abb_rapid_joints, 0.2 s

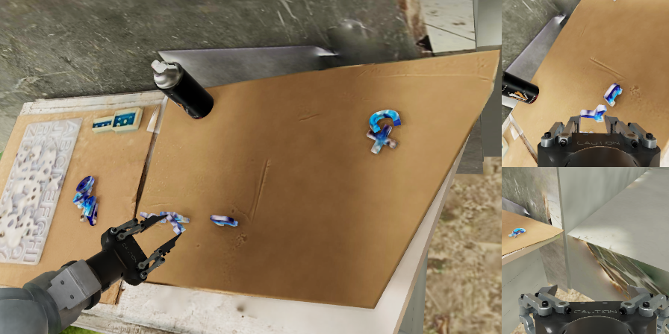R joints -108 44 86 87 30 -7 -71, 296 -557 223, 70 41 -58, 51 -86 1, 101. L joints 25 -3 68 -131 -34 24 -35, 309 276 100, 66 -9 -75, -66 -54 -51, 36. Camera 175 -202 704, 33 47 -82, 18 -88 -44
T_ROB_R: MoveAbsJ [-107.7,43.9,85.9,86.7,30.5,-7.5,-70.9], vmax, fine, tool0;
T_ROB_R: g_MoveTo 101.0;
T_ROB_L: MoveAbsJ [24.7,-3.5,67.9,-131.0,-34.4,24.3,-35.4], vmax, fine, tool0;
T_ROB_L: g_MoveTo 36.4;

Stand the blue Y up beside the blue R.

T_ROB_L: MoveAbsJ [25.4,-6.1,67.6,-132.0,-43.0,20.8,-40.9], vmax, fine, tool0;
T_ROB_L: g_MoveTo 33.2;
